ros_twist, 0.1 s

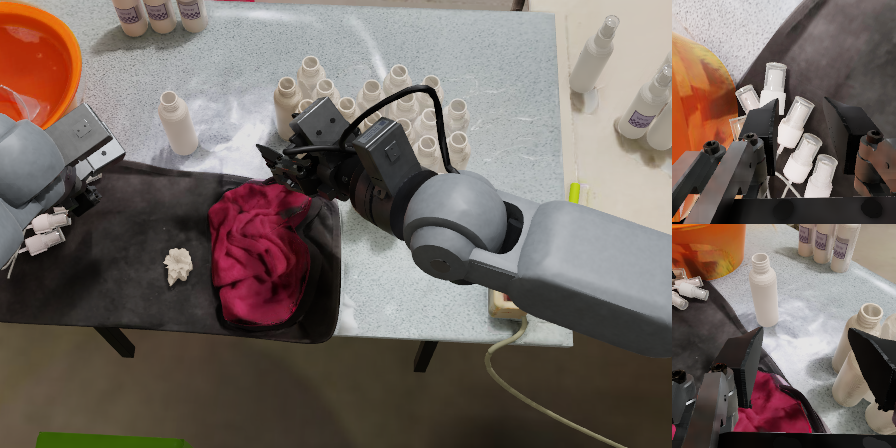R 579 186 170, 54 67 -51, 77 -64 -1, 58. L 532 436 73, 38 8 -92, -66 -67 -33, 32. Camera 107 68 1041, 39 4 -92, 11 -99 0

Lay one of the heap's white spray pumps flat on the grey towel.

right_twist: {linear: {x: -0.004, y: -0.030, z: 0.023}, angular: {x: 0.03, y: -0.01, z: -0.05}}
right_gripper: {position: 0.058}
left_twist: {linear: {x: 0.025, y: 0.019, z: 0.004}, angular: {x: 0.11, y: 0.01, z: -0.01}}
left_gripper: {position: 0.032}
